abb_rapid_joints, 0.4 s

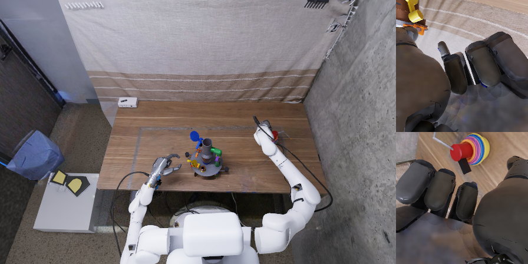R joints -14 -55 -42 -107 -61 -10 71, 623 -355 189, -10 -46 -88, -97 24 -2, 59, tips -57 -130 234, -56 -199 235, -22 -142 136, 2 -144 130, 17 -149 127. L joints 75 26 -6 -95 22 -44 4, 465 164 183, 33 -83 -44, 93 21 29, 33, tips -74 149 215, -72 191 216, -40 150 120, -16 154 117, 1 158 112. Camera -108 40 1402, 54 1 -84, -1 -100 -2
T_ROB_R: MoveAbsJ [-14.0,-55.4,-42.0,-106.6,-60.7,-10.3,70.7], vmax, fine, tool0;
T_ROB_R: g_MoveTo 59.4;
T_ROB_R: Set_thumb [-56.5,-129.9,234.4];
T_ROB_R: Set_index [-55.8,-199.1,235.0];
T_ROB_R: Set_middle [-21.8,-142.1,136.1];
T_ROB_R: Set_ring [1.7,-144.1,130.0];
T_ROB_R: Set_little [17.3,-148.7,126.7];
T_ROB_L: MoveAbsJ [75.3,25.7,-6.4,-95.2,22.0,-44.4,3.6], vmax, fine, tool0;
T_ROB_L: g_MoveTo 33.4;
T_ROB_L: Set_thumb [-73.6,148.7,214.6];
T_ROB_L: Set_index [-72.3,191.2,216.2];
T_ROB_L: Set_middle [-39.8,149.5,119.6];
T_ROB_L: Set_ring [-15.6,153.7,116.7];
T_ROB_L: Set_little [1.0,157.9,111.7];

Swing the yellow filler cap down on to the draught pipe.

T_ROB_R: MoveAbsJ [-27.0,-66.3,-30.5,-120.0,-40.7,-22.9,60.5], vmax, fine, tool0;
T_ROB_R: g_MoveTo 62.0;
T_ROB_R: Set_thumb [-56.4,-130.2,234.4];
T_ROB_R: Set_index [-55.6,-198.7,235.0];
T_ROB_R: Set_ring [1.8,-143.9,130.3];
T_ROB_L: MoveAbsJ [71.0,23.3,-3.1,-86.3,24.4,-52.2,8.6], vmax, fine, tool0;
T_ROB_L: g_MoveTo 32.8;
T_ROB_L: Set_little [1.1,157.8,111.9];
